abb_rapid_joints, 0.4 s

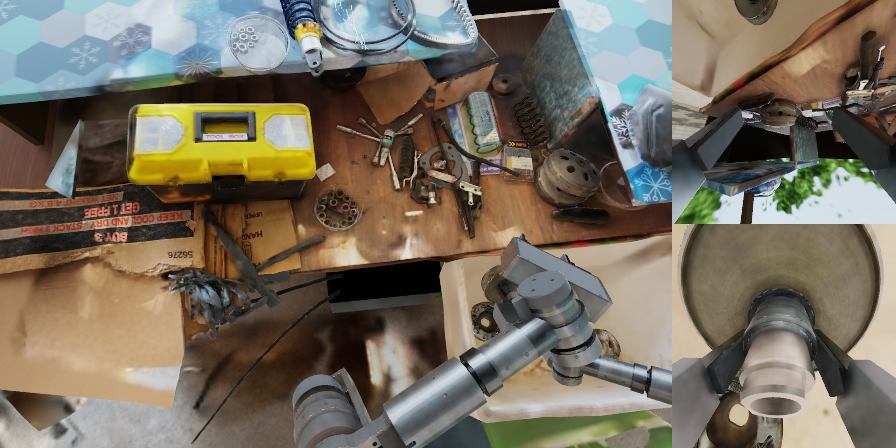R joints -5 105 -33 -59 55 55 96, 622 -64 -268, 66 2 -75, 4 -100 1, 45. L joints -31 86 15 -63 80 -58 -35, 644 34 124, 60 -30 -74, 45 89 0, 75. Camera 445 404 851, 31 3 -95, 4 -100 -2
T_ROB_R: MoveAbsJ [-4.6,104.9,-33.0,-58.8,54.6,55.4,96.1], vmax, fine, tool0;
T_ROB_R: g_MoveTo 44.8;
T_ROB_L: MoveAbsJ [-31.0,85.7,14.7,-63.3,80.0,-57.6,-34.9], vmax, fine, tool0;
T_ROB_L: g_MoveTo 74.9;

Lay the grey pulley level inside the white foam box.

T_ROB_R: MoveAbsJ [-0.9,101.2,-30.0,-60.3,65.4,55.4,86.6], vmax, fine, tool0;
T_ROB_R: g_MoveTo 0.0;
T_ROB_L: g_MoveTo 75.4;
